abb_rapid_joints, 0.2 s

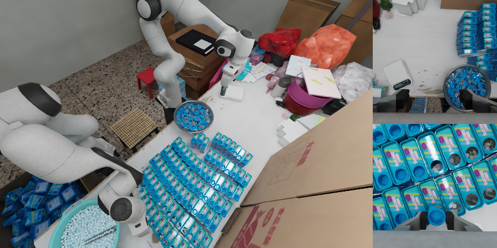R joints -11 11 10 -146 -5 157 -20, 456 -329 116, 0 0 -100, 93 -36 0, 29. L joints 8 -27 15 -146 7 119 62, 360 491 341, -1 -2 -100, 2 -100 2, 78. Camera 623 -193 957, -36 39 -85, 74 68 0
T_ROB_R: MoveAbsJ [-10.9,11.2,10.3,-145.8,-5.4,156.8,-19.7], vmax, fine, tool0;
T_ROB_R: g_MoveTo 28.7;
T_ROB_L: MoveAbsJ [8.4,-27.0,15.3,-146.1,7.0,118.9,62.0], vmax, fine, tool0;
T_ROB_L: g_MoveTo 78.0;

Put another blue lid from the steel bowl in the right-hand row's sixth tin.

T_ROB_R: MoveAbsJ [-10.8,11.6,10.2,-145.5,-5.6,156.8,-19.7], vmax, fine, tool0;
T_ROB_R: g_MoveTo 27.3;
